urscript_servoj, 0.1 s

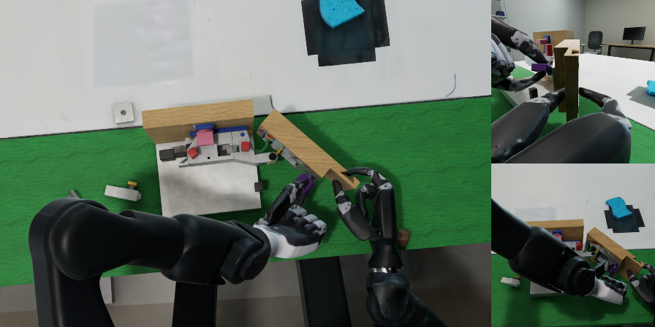R joints -7 -27 37 -18 27 4 -47, 421 -139 93, 65 76 4, 76 -65 1, 14, tips 6 100 171, 8 133 185, -6 94 121, -25 98 124, -43 98 120. L joints -103 19 -114 -18 116 -24 -1, 411 -80 111, 86 -48 -18, -32 -24 -92, 10, tips 5 120 162, 5 156 166, 14 113 108, 34 116 106, 51 119 104. Camera 306 23 1218, 13 -1 -99, -5 -100 0
servoj([-0.1144, -0.4643, 0.6403, -0.3149, 0.4642, 0.0769, -0.8247]) # right
rq_move(217) # right
set_thumb([0.006, 0.100, 0.171]) # right
set_index([0.008, 0.133, 0.185]) # right
set_middle([-0.006, 0.094, 0.121]) # right
set_ring([-0.025, 0.098, 0.124]) # right
set_little([-0.043, 0.098, 0.120]) # right
servoj([-1.8062, 0.3352, -1.9909, -0.3077, 2.0291, -0.4212, -0.0092]) # left
rq_move(228) # left
set_thumb([0.005, 0.120, 0.162]) # left
set_index([0.005, 0.156, 0.166]) # left
set_middle([0.014, 0.113, 0.108]) # left
set_ring([0.034, 0.116, 0.106]) # left
set_little([0.051, 0.119, 0.104]) # left

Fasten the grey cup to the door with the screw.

rq_move(255) # right
set_index([0.008, 0.133, 0.184]) # right
servoj([-1.9472, 0.1995, -2.1228, -0.3267, 1.9201, -0.4555, -0.1360]) # left
rq_move(255) # left
set_index([0.005, 0.157, 0.166]) # left
